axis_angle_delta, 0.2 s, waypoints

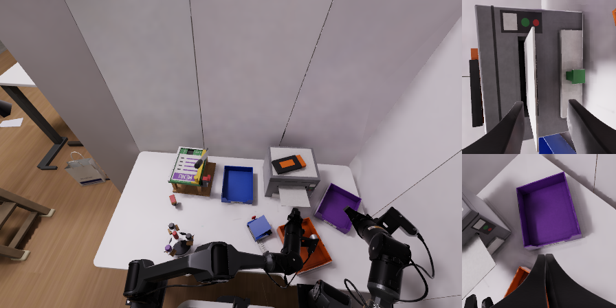R 204 -398 283, 62 -23 -75, -61 -74 -28, 0. L 281 -230 126, 92 -23 -30, -31 0 -95, 34. Camera -99 12 972, 62 4 -79, 8 -100 2

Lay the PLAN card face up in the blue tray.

right rotation: 0.95 0.29 0.11 0.1
left position: 0.1 0.0 0.3; rotation: -0.47 -0.27 0.84 0.5; gripper: 3.4
